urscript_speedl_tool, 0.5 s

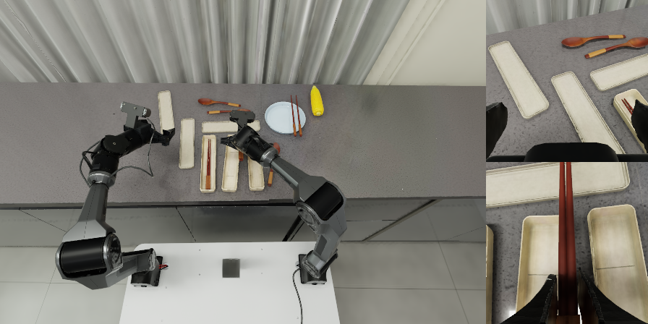R 8 743 516, -5 85 53, 100 7 -2, 12. L -262 657 516, 30 54 78, 94 -1 -35, 97. Camera 826, 2 86 51, 100 -2 0

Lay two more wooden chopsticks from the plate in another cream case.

speedl(in_tool([-0.131, -0.054, -0.024, -0.07, 0.04, 0.00]), a=5) # right
rq_move(255) # right
speedl(in_tool([0.000, 0.000, 0.000, 0.00, 0.00, 0.00]), a=5) # left
rq_move(0) # left
